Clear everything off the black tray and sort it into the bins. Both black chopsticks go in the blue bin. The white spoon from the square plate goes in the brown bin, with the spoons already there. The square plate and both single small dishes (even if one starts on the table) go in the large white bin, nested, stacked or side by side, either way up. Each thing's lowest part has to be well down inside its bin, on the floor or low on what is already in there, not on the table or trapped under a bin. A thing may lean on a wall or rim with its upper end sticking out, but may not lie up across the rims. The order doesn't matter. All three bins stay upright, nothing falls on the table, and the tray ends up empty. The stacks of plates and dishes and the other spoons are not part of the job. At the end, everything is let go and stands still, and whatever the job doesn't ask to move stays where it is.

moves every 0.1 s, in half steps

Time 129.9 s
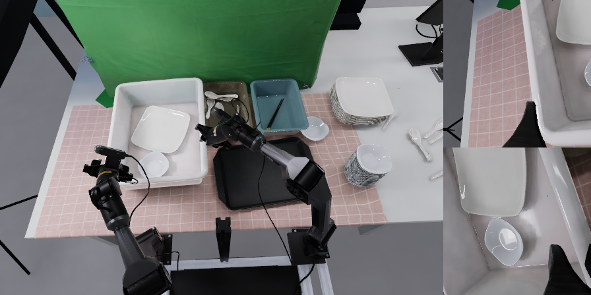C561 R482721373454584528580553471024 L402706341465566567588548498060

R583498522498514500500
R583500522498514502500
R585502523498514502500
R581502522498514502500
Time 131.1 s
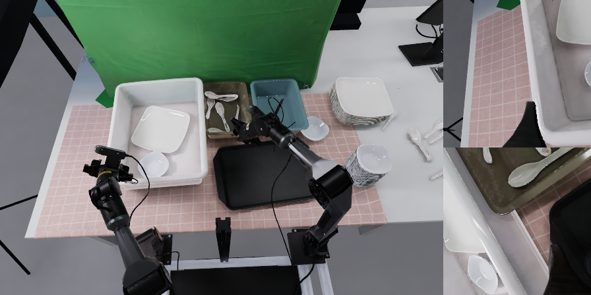C561 R511724380461586533574551456024 L402706341465566567588548498060

R518496503
R518496503500504502500
R518496503
R518496503
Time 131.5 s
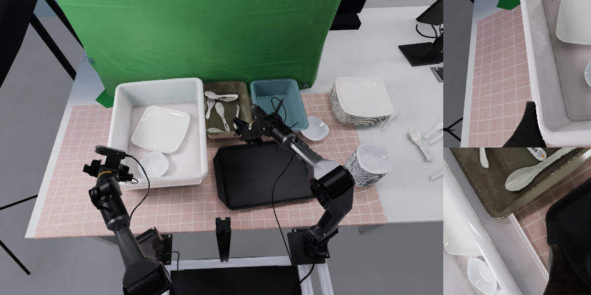C561 R513724381461586533574551455024 L402706341465566567588548498060

R514494501
R508494500
R506494499
R504494501
R504494501
R506494501
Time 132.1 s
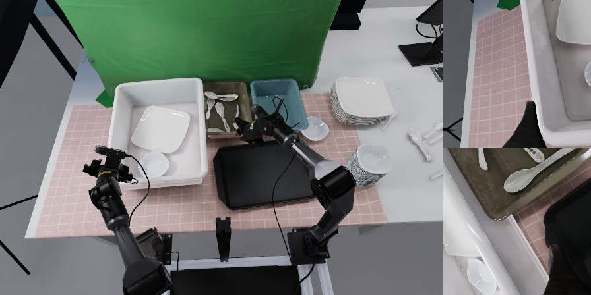C561 R514724381461586533573551455024 L402706341465566567588548498060

R504494501
R502496498
hold
hold
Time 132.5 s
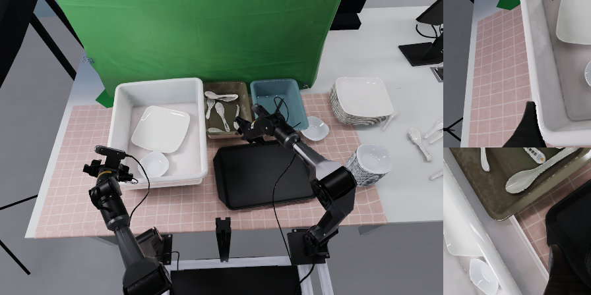C561 R514723381460585534573552455024 L402706341465566567588548498060

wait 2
R529508506498502500500
R559514513500504500500
R570514518500506500500
R574514519500508500500
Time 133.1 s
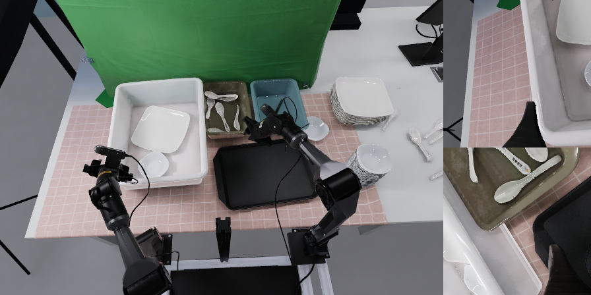C561 R523726383461586533572551452024 L402706341465566567588548498060

R575514521502510500500
R578514519502512498500
R580516520502514498500
R580516520500516498500
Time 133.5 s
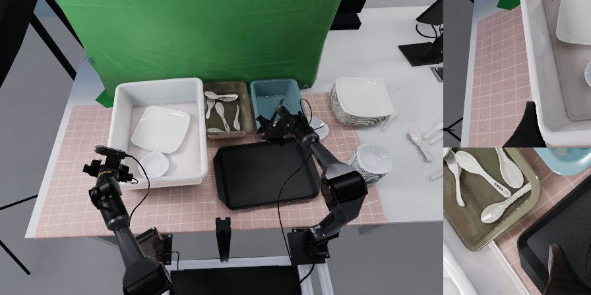C561 R537728385465586536568550447024 L402706341465566567588548498060

R580516520500516498500
R582516520500518498500
R582518518502518498500
R582518518502518498500
